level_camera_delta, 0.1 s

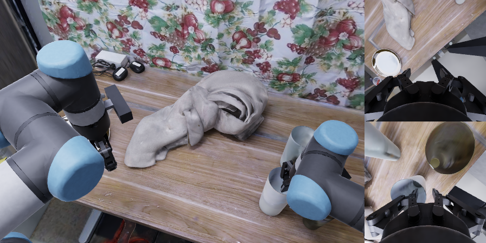R 300 720 343, -2 100 4, 28 4 -96, 42. L -188 561 379, 2 100 3, 50 2 -87, 85. Camera 873, 0 76 65, 100 0 0

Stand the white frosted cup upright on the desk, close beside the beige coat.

R500500500500500500460 L500500500
